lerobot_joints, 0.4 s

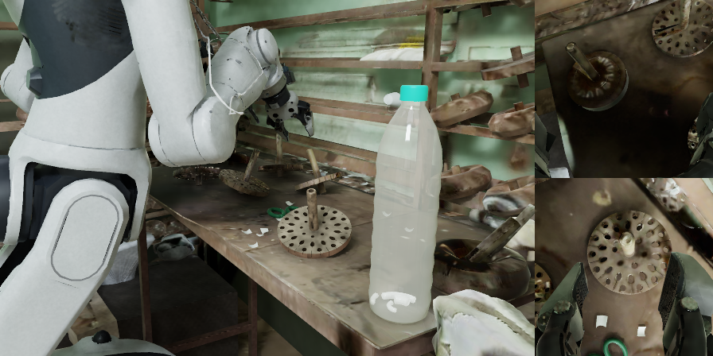R joints -70 -85 49 -111 -99 -5 80, 427 0 149, 64 20 -74, 62 -70 35, 61. L joints 109 -80 -122 -133 51 -30 -61, 356 347 208, 78 -22 -58, -27 -96 0, 120. Camera -205 -962 313, 48 85 -23, 87 -49 0
{"right_j1.pos": -70.4, "right_j2.pos": -85.2, "right_j3.pos": 49.2, "right_j4.pos": -111.4, "right_j5.pos": -99.0, "right_j6.pos": -5.4, "right_j7.pos": 80.1, "right_grip.pos": 50, "left_j1.pos": 108.8, "left_j2.pos": -80.3, "left_j3.pos": -122.4, "left_j4.pos": -133.0, "left_j5.pos": 51.3, "left_j6.pos": -30.3, "left_j7.pos": -61.2, "left_grip.pos": 100}

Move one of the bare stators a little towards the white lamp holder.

{"right_j1.pos": -70.0, "right_j2.pos": -84.5, "right_j3.pos": 49.5, "right_j4.pos": -105.3, "right_j5.pos": -99.2, "right_j6.pos": -5.3, "right_j7.pos": 73.5, "right_grip.pos": 50, "left_j1.pos": 108.8, "left_j2.pos": -80.3, "left_j3.pos": -122.4, "left_j4.pos": -133.0, "left_j5.pos": 51.3, "left_j6.pos": -30.3, "left_j7.pos": -61.2, "left_grip.pos": 100}
